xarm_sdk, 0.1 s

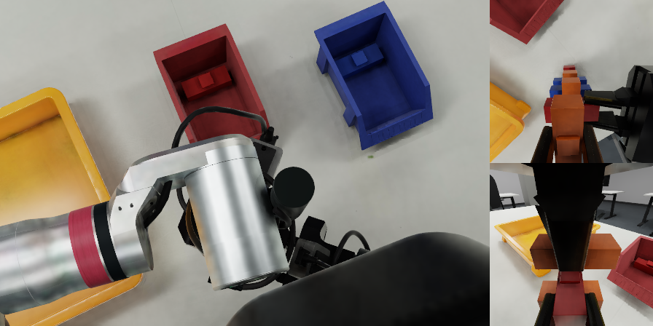R 234 -17 120, 64 75 -19, 76 -65 0, 26. L 256 7 173, 1 0 -100, -66 -75 -1, 26. Camera 173 24 1000, 19 -7 -98, -35 -94 0
right.set_servo_cartesian([234.1, -17.3, 120.1, -179.9, -79.0, 49.3])
right.set_gripper_position(453)
left.set_servo_cartesian([255.7, 7.3, 172.9, -179.5, -0.1, -41.1])
left.set_gripper_position(457)

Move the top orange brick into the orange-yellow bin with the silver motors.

right.set_servo_cartesian([234.2, -17.3, 120.1, -180.0, -79.0, 49.5])
right.set_gripper_position(143)
left.set_servo_cartesian([252.1, 6.4, 172.0, -180.0, 0.3, -41.2])
left.set_gripper_position(130)
